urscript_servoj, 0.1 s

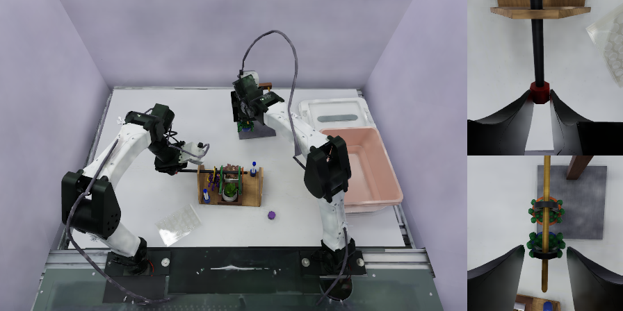R joints 33 122 111 -38 18 19, 479 -43 154, 70 9 -71, 12 -99 0, 53. L joints -17 91 76 -70 20 76, 271 201 126, -2 -35 -94, -100 4 0, 22. Camera -174 6 948, 52 0 -86, 0 -100 0
servoj([0.5778, 2.1280, 1.9405, -0.6630, 0.3135, 0.3325]) # right
rq_move(108) # right
servoj([-0.2895, 1.5908, 1.3191, -1.2172, 0.3540, 1.3217]) # left
rq_move(195) # left

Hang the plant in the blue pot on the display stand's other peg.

servoj([0.5779, 2.1272, 1.9502, -0.6720, 0.3140, 0.3325]) # right
rq_move(219) # right
rq_move(255) # left
